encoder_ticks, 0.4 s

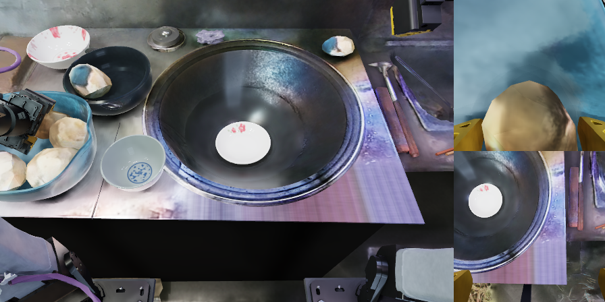R joints -12 76 98 -84 -6 -10, 272 -270 327, 49 1 -87, 0 -100 -1, 93. L joints 33 96 47 -4 15 -35, 351 410 59, 62 11 -78, 72 -48 51, 65. Camera -64 0 544, 57 1 -82, 0 -100 -1
1909,2913,3165,1097,1978,1931,93,2424,3143,2577,2005,2214,1649,65

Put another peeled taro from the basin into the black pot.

1909,2913,3165,1097,1978,1931,93,2447,3089,2588,2001,2218,1647,24
